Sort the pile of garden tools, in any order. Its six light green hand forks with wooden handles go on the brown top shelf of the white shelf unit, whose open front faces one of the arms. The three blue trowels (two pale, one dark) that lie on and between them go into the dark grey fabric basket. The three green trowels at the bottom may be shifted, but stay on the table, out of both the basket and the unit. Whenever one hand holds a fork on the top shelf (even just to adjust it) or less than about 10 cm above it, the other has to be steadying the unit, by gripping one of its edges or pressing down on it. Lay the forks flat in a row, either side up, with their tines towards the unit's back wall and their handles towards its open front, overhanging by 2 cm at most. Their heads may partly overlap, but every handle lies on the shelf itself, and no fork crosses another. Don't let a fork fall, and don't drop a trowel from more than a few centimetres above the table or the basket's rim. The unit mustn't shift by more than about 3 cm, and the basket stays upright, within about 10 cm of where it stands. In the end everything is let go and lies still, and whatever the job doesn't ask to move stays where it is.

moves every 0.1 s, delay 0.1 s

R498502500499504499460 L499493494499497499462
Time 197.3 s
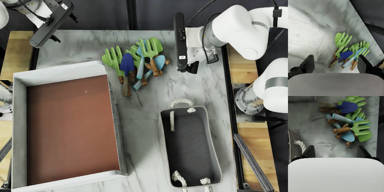C570 R528692357458590509507513401089 L426684380535593505568471567089

R497505500498508499460 L498486489497495498461
R494508500497512499464 L497471479496491495471
R492511500496516498483 L496460471494486493490
R491514499496519496493 L496451466493485491500
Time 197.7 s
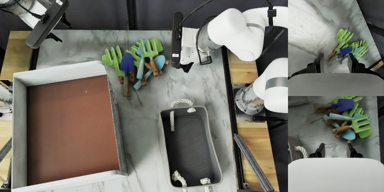C570 R526695357462592513487508401044 L424674371539592503555474580051

R490516499495522496500 L495448463493484491500
R488516499494523496500 L495447463494485491500
R488517500494523496500 L495449463493485491500
R487517500495524496500 L495452466493486492500
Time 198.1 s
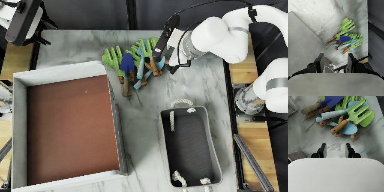C570 R522701357472594517456503410042 L422656357548588504531479593051

R488517500495524496500 L496455468494488492500
R487516499494524496500 L496465471494487492500
R488517500494525496500 L495474473493486492500
R487517500494524496500 L494482471494489494500
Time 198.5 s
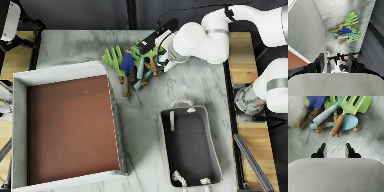C570 R517708357484597517424499435042 L420641344556582507506487599051

R487517500494524496500 L494486469496493496500
R488514500495522497500 L493493468496495496500
R490513500496519497500 L492498469496495496500
R492509500497514498500 L492504471497495497500
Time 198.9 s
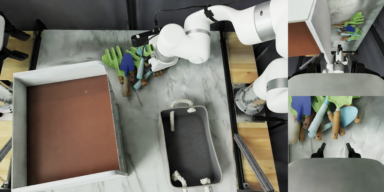C570 R513715357494599512406499466042 L417636332561579510490495599051

R494506500498509499500 L493507471497495497500
R497503501499504499500 L495506479498497498500
L497504488499499499500
L499502495
